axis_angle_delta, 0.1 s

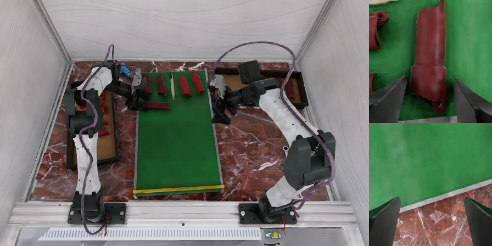R 330 -119 174, 17 73 -66, 97 -24 -1, 73. L 444 157 62, -7 -88 -48, -100 7 2, 52. Camera -182 6 952, 51 -1 -86, 0 -100 1

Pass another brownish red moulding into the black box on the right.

right position: 0.0 0.0 0.0; rotation: 0.48 0.78 -0.40 0.1; gripper: 7.3
left position: 0.0 -0.3 -0.1; rotation: -0.03 -1.00 0.01 1.2; gripper: 5.2
